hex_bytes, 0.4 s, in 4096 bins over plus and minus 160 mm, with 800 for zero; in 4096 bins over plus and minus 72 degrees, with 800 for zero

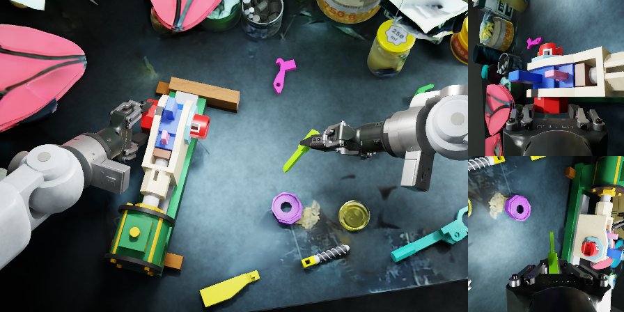R 132 1127 385, -69 71 16, -71 -70 3, 16. L -156 1153 446, 40 69 60, -16 70 -69, 56. Camera 1278, 0 95 31, 100 0 0

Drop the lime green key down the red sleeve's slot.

78AAFA95A7F67F7560FFF800800800800800800DA4
